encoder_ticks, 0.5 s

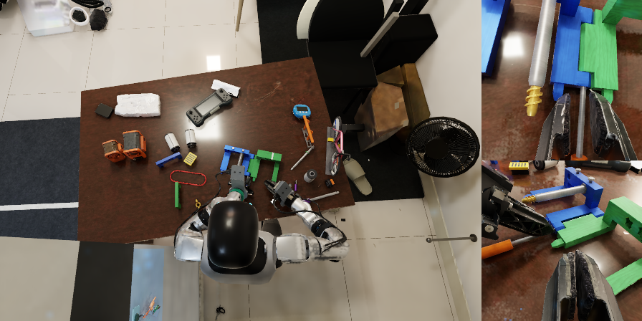R joints -10 -57 47 0 39 -27 13, 244 -103 47, 64 73 -25, 75 -66 0, 0. L joints -23 17 -41 -19 -63 37 58, 265 -16 19, 69 -28 -66, -22 -96 18, 20. Camera 1 -12 1078, 31 2 -95, 1 -100 -1
1929,1401,2586,2046,2488,1735,2192,0,1786,2247,1579,1828,1334,2469,2705,20

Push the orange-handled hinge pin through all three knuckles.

1945,1400,2606,1979,2449,1786,2122,0,1778,2247,1591,1785,1295,2507,2748,20
